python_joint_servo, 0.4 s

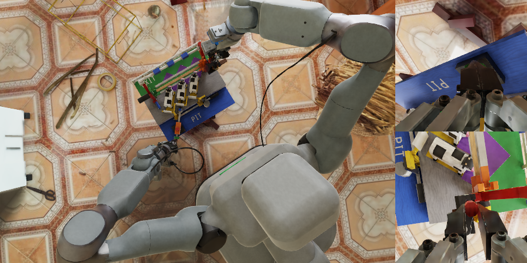R joints 79 63 -130 97 86 -15 -47, 479 -145 505, 4 32 -95, 99 -16 -1, 12. L joints 107 46 -33 -129 69 -7 -2, 295 157 338, 11 -43 -89, 63 73 -28, 0. Camera 223 91 1533, 4 -3 -100, -56 -83 0
right.servo_j([1.386, 1.091, -2.267, 1.691, 1.495, -0.266, -0.816])
right.gripper.move(0.012)
left.servo_j([1.876, 0.794, -0.573, -2.257, 1.196, -0.131, -0.028])
left.gripper.move(0.000)

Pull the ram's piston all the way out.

right.gripper.move(0.000)
left.servo_j([1.895, 0.810, -0.613, -2.242, 1.172, -0.134, -0.021])
